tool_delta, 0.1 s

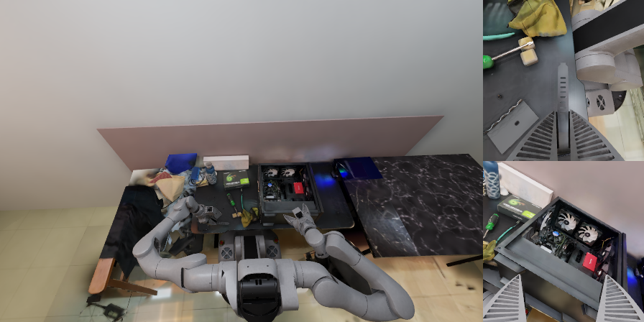R 286 1076 471, -5 67 74, 86 -34 37, 119. L -223 1345 510, 38 93 -1, 0 -1 -100, 16. Camera 1414, -2 78 62, 100 2 0

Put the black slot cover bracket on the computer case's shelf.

L566491472501500500484
